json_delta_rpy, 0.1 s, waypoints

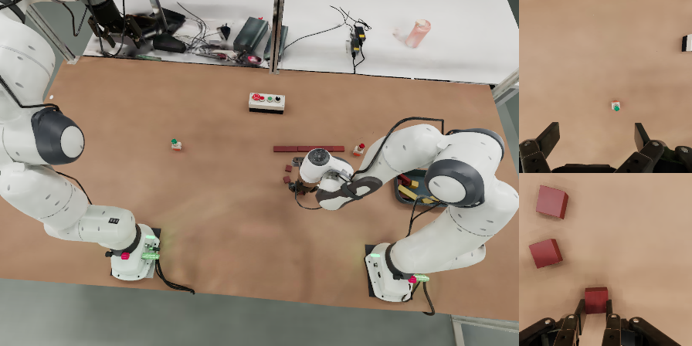R 268 -161 21, -1 1 -100, 9 -100 -1, 27. L 584 515 483, 0 -8 -100, -3 -100 8, 88. Camera -141 14 1178, 39 1 -92, 8 -100 2

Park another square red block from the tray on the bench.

{"right": {"position": {"x": 0.2, "y": -2.6, "z": 2.4}, "rotation": {"roll": -0.4, "pitch": -0.3, "yaw": 0.0}, "grip": 0.01}}
